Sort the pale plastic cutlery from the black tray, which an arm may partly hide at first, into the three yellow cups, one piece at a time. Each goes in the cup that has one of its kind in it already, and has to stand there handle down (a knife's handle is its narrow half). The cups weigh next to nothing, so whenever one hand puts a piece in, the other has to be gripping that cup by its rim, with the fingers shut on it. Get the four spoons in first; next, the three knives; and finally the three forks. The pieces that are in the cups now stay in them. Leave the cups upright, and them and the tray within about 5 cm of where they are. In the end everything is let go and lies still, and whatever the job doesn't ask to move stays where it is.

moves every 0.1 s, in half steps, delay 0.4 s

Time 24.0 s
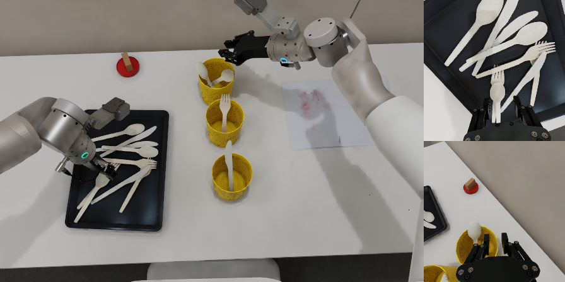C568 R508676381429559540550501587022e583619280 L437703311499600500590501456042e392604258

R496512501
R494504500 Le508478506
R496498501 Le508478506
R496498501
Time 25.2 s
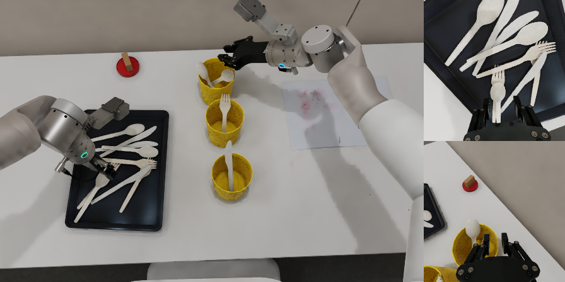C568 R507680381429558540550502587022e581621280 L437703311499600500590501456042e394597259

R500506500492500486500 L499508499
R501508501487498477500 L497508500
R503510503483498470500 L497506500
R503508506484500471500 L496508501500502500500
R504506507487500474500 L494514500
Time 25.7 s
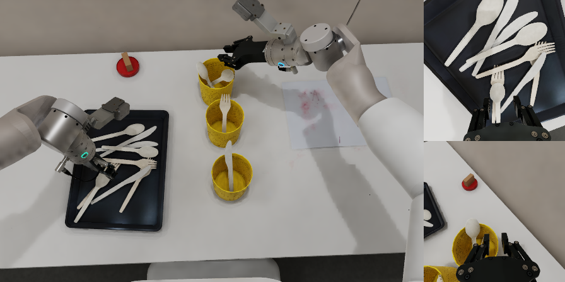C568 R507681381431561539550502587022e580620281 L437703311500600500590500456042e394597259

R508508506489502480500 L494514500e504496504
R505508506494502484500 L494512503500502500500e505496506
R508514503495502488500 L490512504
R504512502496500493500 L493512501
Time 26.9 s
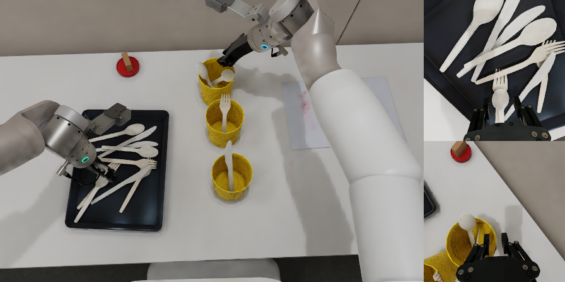C568 R507687382452584526549502587022e555614286 L436709311500600500588500453042e395599261

R503516497 L497508500
R501510499 L496508501
R501506499 L496510501
R504504499 L497510500
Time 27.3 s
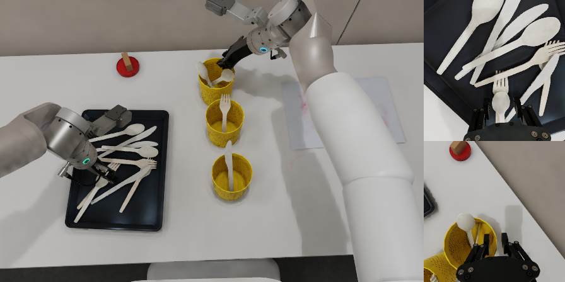C568 R507689382452584526549502587022e553616286 L436711311501600500588500452042e395600261

R504504499 L496510498
R504504499 L496510498
R501504499 L496510496
L497510497
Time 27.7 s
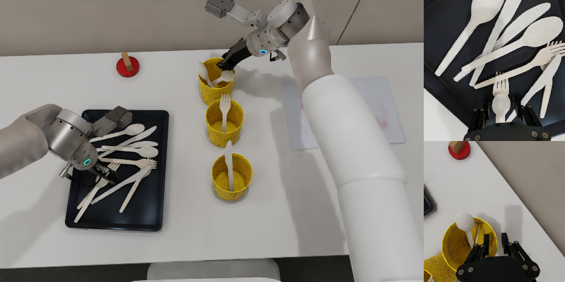C568 R507690382452584526550502587022e552617286 L436712311500600500588500452042e396600261

R500500500 L500500500
hold
hold
hold
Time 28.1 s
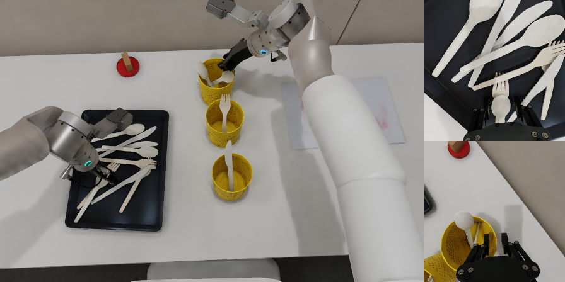C568 R508691382452584526550502587022e552617286 L436714311501600500588500452042e396601262

R500500500500500500478 L500502500
R500500500500500500478 L500502500
R500500500500500500488 L500504497500500500490
L500504497500500500490
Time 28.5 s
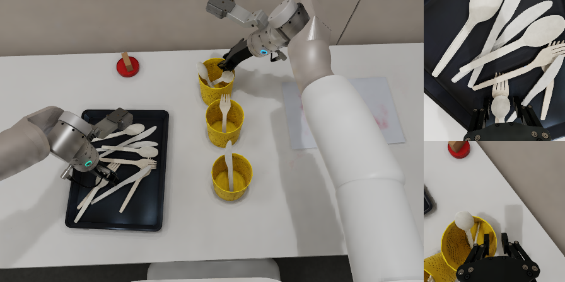C568 R508691382452584526550502587022e551617286 L436714311500600500588500453042e396601262

L500504497499500499461
L499504496499500499466
L499488499500500500470
L499474501500500500470
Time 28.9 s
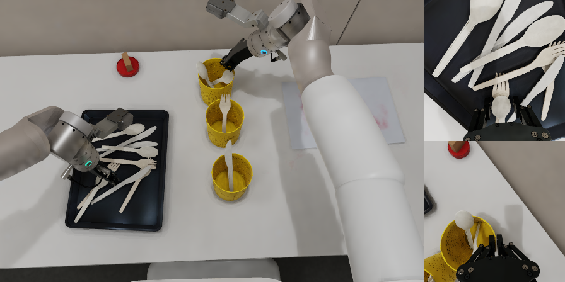C568 R508691382452584526550502587004e551617286 L436714311500600501588500452037e396601262

L500462503500500500470
L500462503
L501466504
L500478503
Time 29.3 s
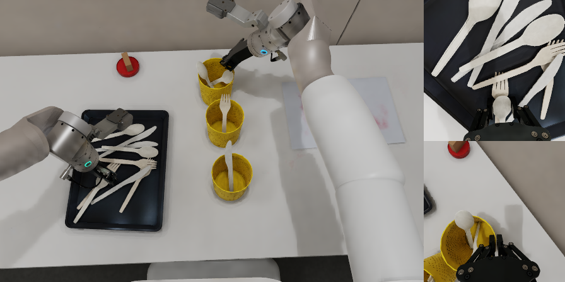C568 R508691382452584526550502587004e551617286 L436714311500600500588500452030e396601261

L500482503
L500482500
L500482503
L500482503
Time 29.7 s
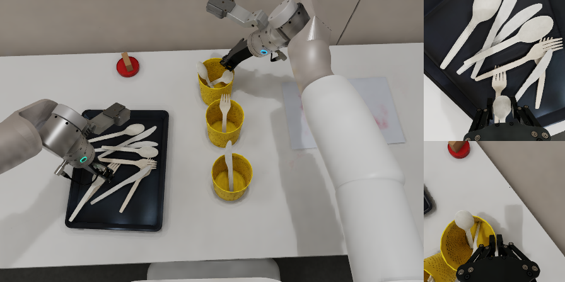C568 R508691382452584526550502587004e551617286 L436707311500600500588500452030e395598260

L500482503
L500482503
L500486503
L501492501
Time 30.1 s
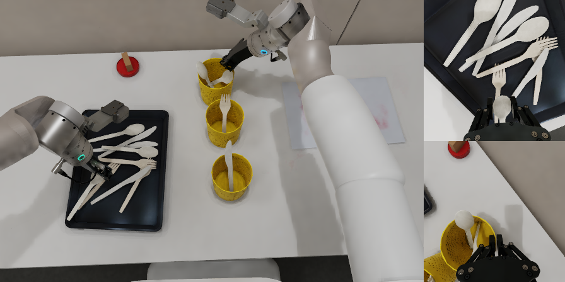C568 R508691382452584526550502587004e551617286 L436704311500600500588500452030e394597259

L501496501
hold
hold
hold
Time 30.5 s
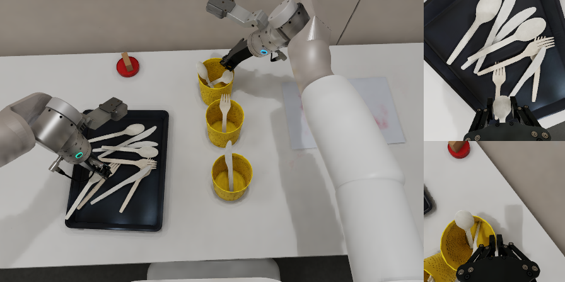C568 R508691382452584526550502587004e551617286 L436701311500600500588500452030e394596258

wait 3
L511484512506504495490
L525470524512508489490
L541450541519512480490
L552438550524514475490
L553430554525516474490e487482477
L556430555527516473490e491480481
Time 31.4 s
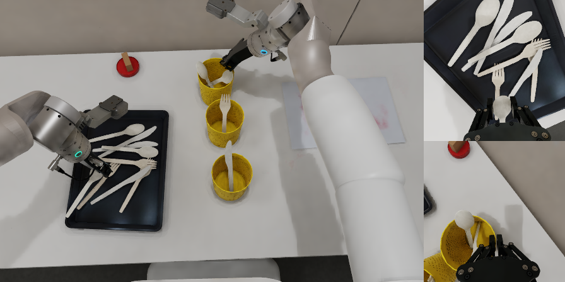C568 R508691382452584526550502587004e551617286 L437699312503600503587499451030e393595257

L550432554526516476490
L549436550525516477490
L552432553525516474490
L552430556525516474490
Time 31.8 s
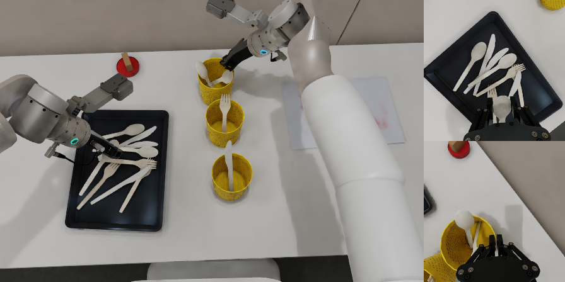C568 R508691382452584526550502587004e551617286 L446689321518597515581494442030e390594253

L549432556525516474490
L550434554525516474490
L550440554525514474490
L552444553525516477490
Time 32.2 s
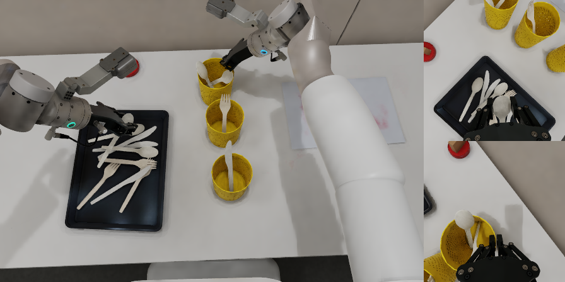C568 R508691382452584526550502587004e551617286 L459673333541586530571491430030e389592251

L553450549525516477490
L553452549524516475490e512526525
L552462545522516477490e516530529
L552468545522514477490
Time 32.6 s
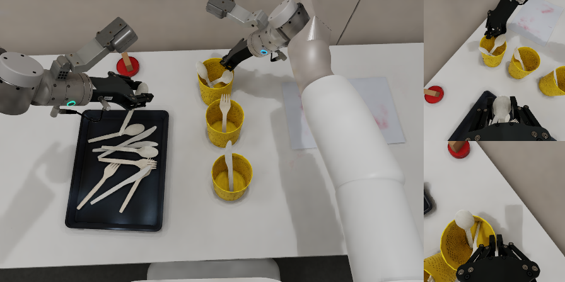C568 R508691382452584526550502587004e551617286 L469659344560570539560493421030e389593252

L534484528513510485490
L537490528515510484490
L550486536521514478490
L537498523512510486490
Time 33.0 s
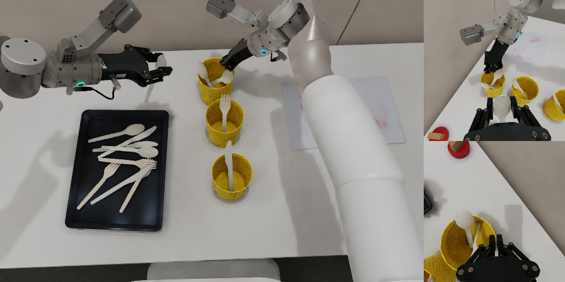C568 R508691382452584526550502587004e551617286 L481649353575551542550498413030e392597257

L537510523513508488490
L554508529522514480490
L542516519513510485490
L536530521510508488490
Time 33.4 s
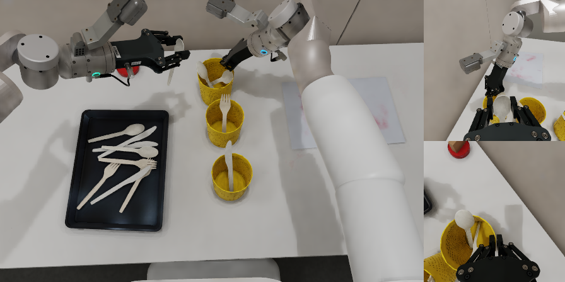C568 R508691382452584526550502587004e551617286 L489645359584536540542503409030e397601263

L547532527518512481490
L543538520513510485490
L525554515507506490490
L518560516509506489490
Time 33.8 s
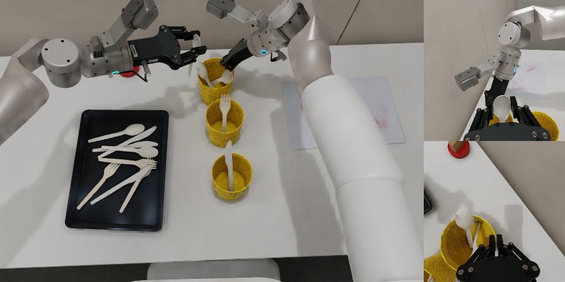C568 R508691382452584526550502587004e551617286 L498646364590522537536509407030e404608269

L514556509505504493490
L503558506
L494558505
L499548501e520538498
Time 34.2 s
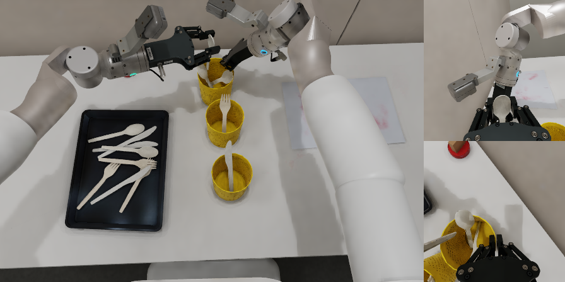C568 R508691382452584526550502587004e551617286 L505652367594509532530515406030e413618274

L497542500e519536496
L497538503
L496548501
L497530500
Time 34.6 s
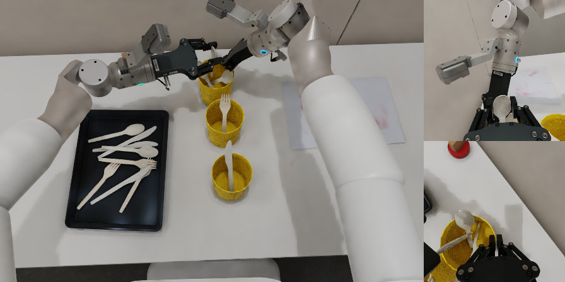C568 R508691382452584526550502587004e551617286 L506663368595507531529516406030e421626276

L497524500
L499522501501500499490
L500524500
L499522501
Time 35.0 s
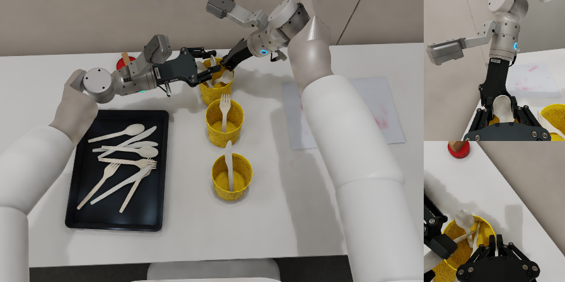C568 R508691382452584526550502587004e551617286 L505670369595507531529516406030e425632276

L497520500
L499518499
L499518499
L500516500
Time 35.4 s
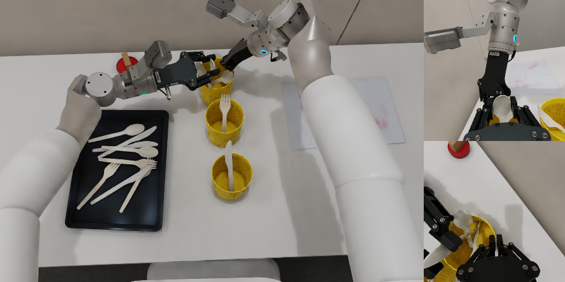C568 R508691382452584526550502587004e551617286 L505674369595506531530516406030e428635276

L500510500
L500506500
hold
hold
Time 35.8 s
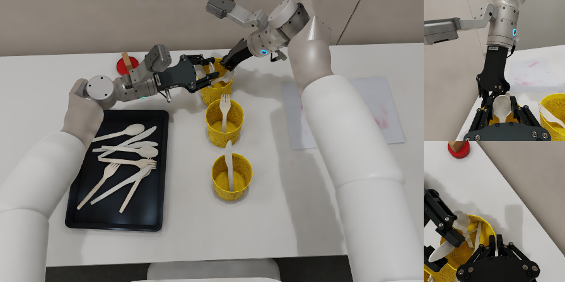C568 R508691382452584526550502587004e551617286 L504677369595506531530516406030e431637276

hold
hold
hold
hold
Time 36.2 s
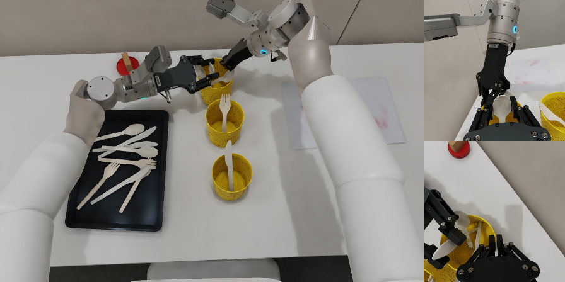C568 R508691382452584526550502587004e551617286 L504678369595506531530516406030e433637276

hold
hold
L500500500500500500514
L500500500500500500512
L500500500500500500510
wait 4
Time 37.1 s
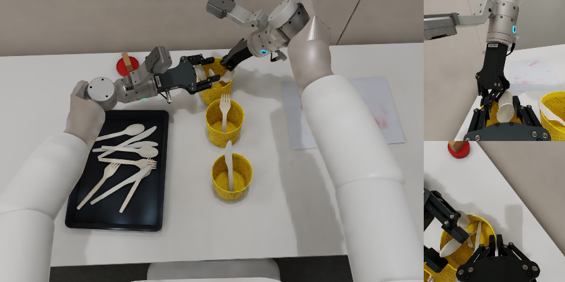C568 R508691382452584526550502587004e551617286 L504678369595506531530516406040e433638276

L483490494498500507500
L468480489495500515500
L447468484492500524500
L444464478489500529500
L457470483493500522500
L458478481492500524481
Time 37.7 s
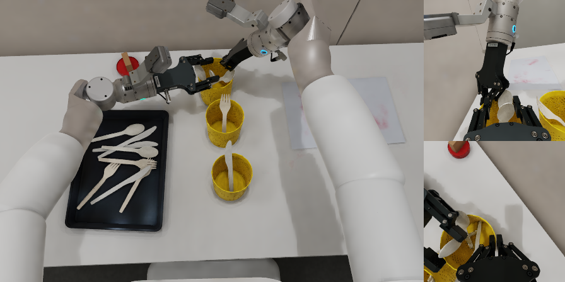C568 R508691382452584526550502587004e551617286 L504678368595508531530516406041e430636276

L451492477487498533481
L443492479486496538488
L450498478487498536500
L456508478489500538500
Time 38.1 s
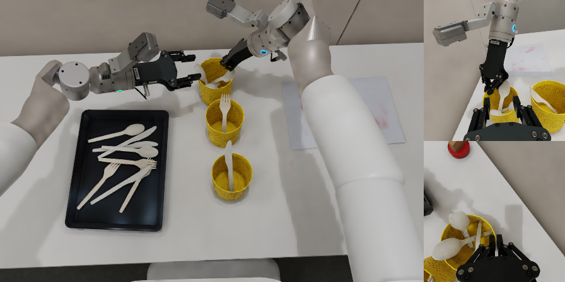C568 R508691382452584526550502587004e551617286 L493672366592525532529515405041e412623273

L454512480487498539500
L457512480486498538500e496466496
L457514480486498538500e501472499
L461514481487498536500
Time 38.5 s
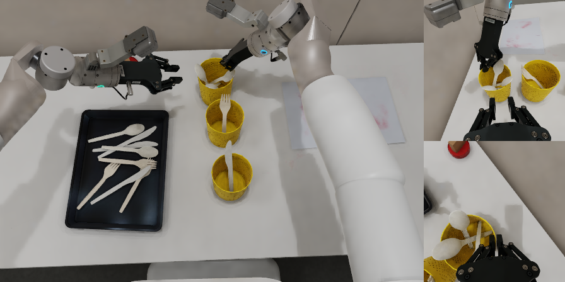C568 R508691382452584526550502587004e551617286 L484673361582550529527511404023e405611270

L463516480487498536500
L458524479486498538500
L458526479486498538500
L458526481487498539500
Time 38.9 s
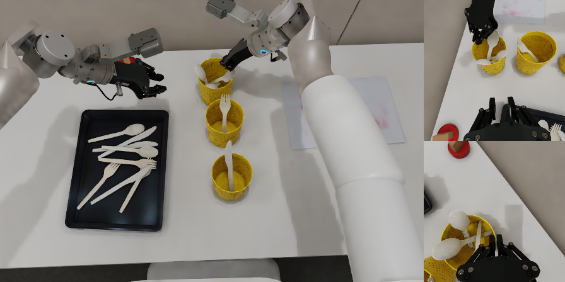C568 R508691382452584526550502587004e551617286 L473677356562575523526508404023e404603269

L455528484487498539500
L455532484487496539500
L454536483487496539500
L455540481487496539500
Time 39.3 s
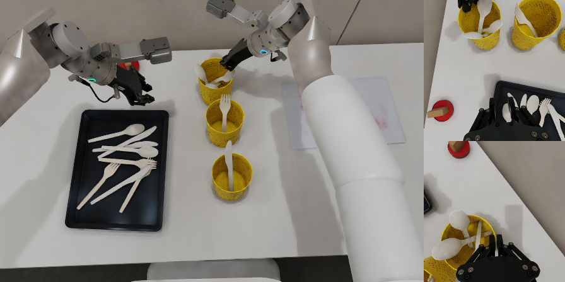C568 R508691382452584526550502587004e551617286 L465682352540591515526505403023e409597272

L454542483487496539500
L457542483489498535500
L464538484490498531500e535528517
L469532487491498525500e526530514
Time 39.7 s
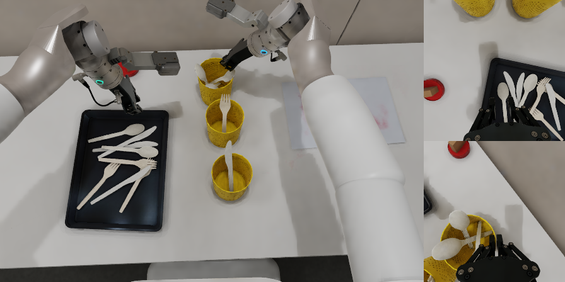C568 R508691382452584526550502587004e551617286 L457689348514599506527502404023e418595276

L490520493494498511500
L489514497497498511500
L480514494497498514500
L482518492495498513500
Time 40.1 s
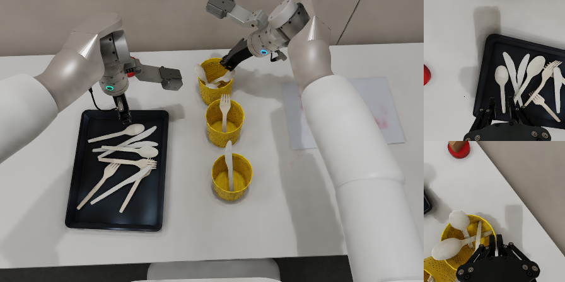C568 R508691382452584526550502587004e551617286 L449696345492600500528502404023e426596279

L483514494497498511500
L483512496498498510500
L486512497498500510500
L485512495497498511500
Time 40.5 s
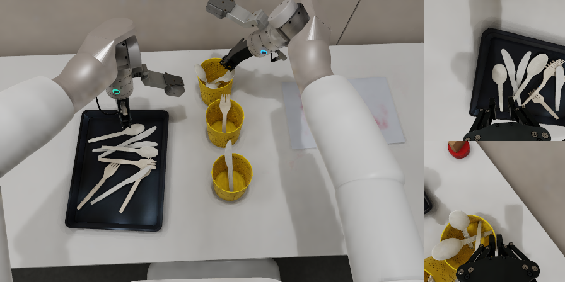C568 R508691382452584526550502587004e551617286 L447700343483598495529500404023e430600281

L487510495497498508500e506520503
L492504500e497514500
hold
hold
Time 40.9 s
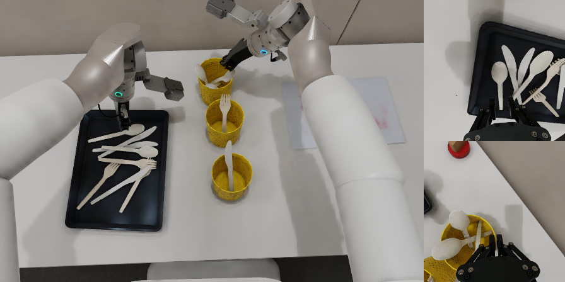C568 R508691382452584526550502587004e551617286 L445702343477597493530500405023e433602282

hold
hold
L496504498
L494508500
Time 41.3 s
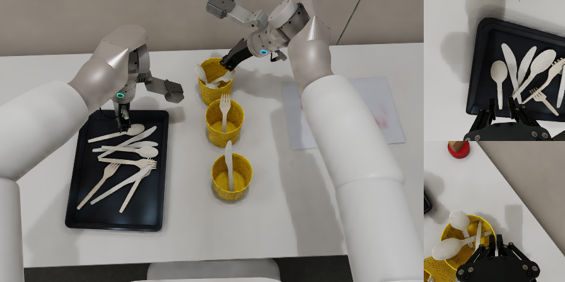C568 R508691382452584526550502587004e551617286 L444703342474596492530500405023e434604282

L494512497
L496514498
L496512498
L496512498
L494512500
L494512500
L497512500
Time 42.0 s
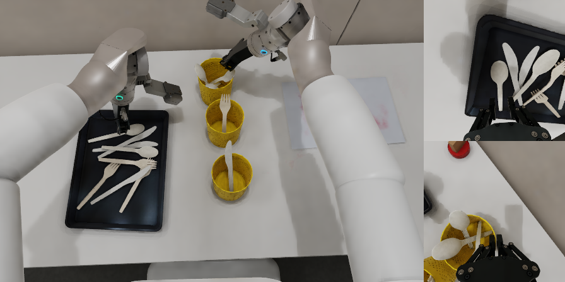C568 R508691382452584526550502587004e551617286 L443705342474596492531500405023e433605282

L497514500
L497512500
L497512500
L499514501
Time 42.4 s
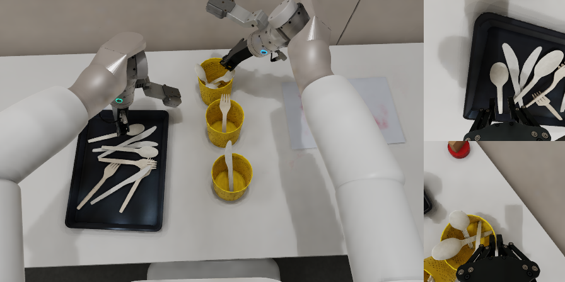C568 R508691382452584526550502587004e551617286 L442707341474596492531500405023e433606282

L500512500
L501510501
L501510501
L501510501
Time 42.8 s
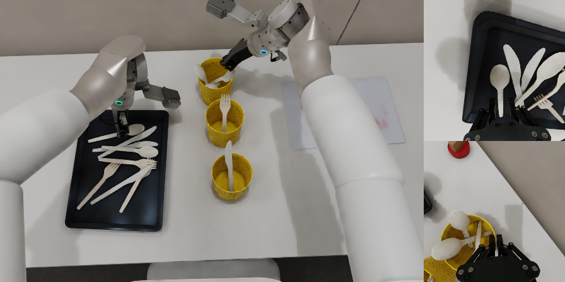C568 R508691382452584526550502587004e551617286 L441710341474596492531500405023e433608282

L503508500
L503508500
L501508499
L501508499
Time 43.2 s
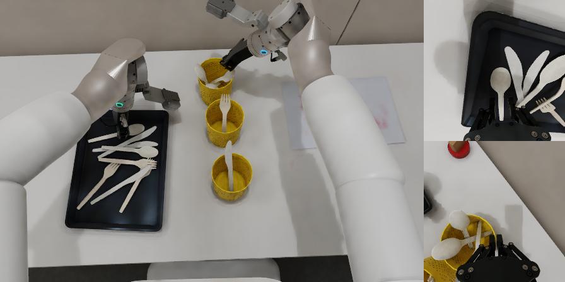C568 R508691382452584526550502587004e551617286 L441712341474596492531500405023e433610282

L503508497
L502508496e493512498
L500500500
L500500500
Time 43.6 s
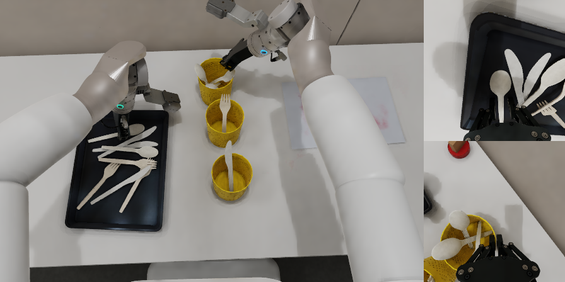C568 R508691382452584526550502587004e551617286 L441713341474596492531500405023e434611282

hold
hold
L500502500
L500504500
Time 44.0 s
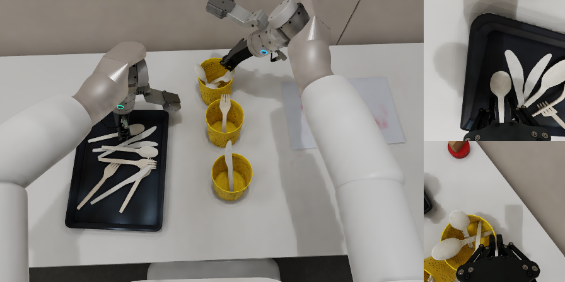C568 R508691382452584526550502587004e551617286 L441713341474596492531500405023e433612282

L500506500501500501490
L501506499501500501490
L500506497500500500480
L501504499500502500485
